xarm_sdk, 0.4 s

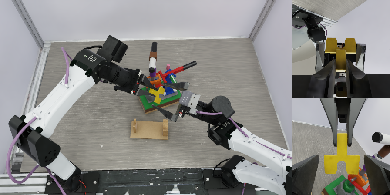R 225 -35 283, 35 92 18, 81 -40 43, 76. L 232 -4 299, 5 -67 -74, 81 -41 42, 16. Camera -182 16 959, 51 -1 -86, -3 -100 -1
right.set_servo_cartesian([224.7, -35.0, 283.0, 67.0, -61.9, 179.4])
right.set_gripper_position(734)
left.set_servo_cartesian([231.7, -4.3, 299.2, 150.4, 31.4, 46.9])
left.set_gripper_position(152)

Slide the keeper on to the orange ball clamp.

right.set_servo_cartesian([216.1, -48.1, 282.0, 67.1, -62.0, 179.9])
right.set_gripper_position(738)
left.set_servo_cartesian([231.0, -3.8, 300.9, 150.0, 31.4, 46.8])
left.set_gripper_position(0)
